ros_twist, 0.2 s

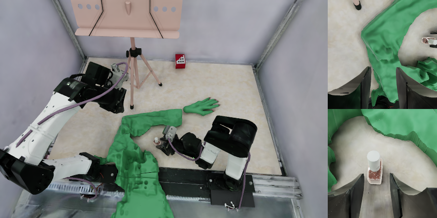R 159 16 30, 36 89 -28, 93 -38 -1, 39. L 233 195 225, 46 -32 -83, -45 -89 10, 38. Camera -157 -11 860, 52 2 -85, 6 -100 1

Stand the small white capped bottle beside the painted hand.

right_twist: {linear: {x: 0.011, y: 0.021, z: -0.016}, angular: {x: 0.00, y: 0.00, z: 0.00}}
right_gripper: {position: 0.038}
left_twist: {linear: {x: 0.000, y: 0.000, z: 0.000}, angular: {x: 0.00, y: 0.00, z: 0.00}}
left_gripper: {position: 0.038}
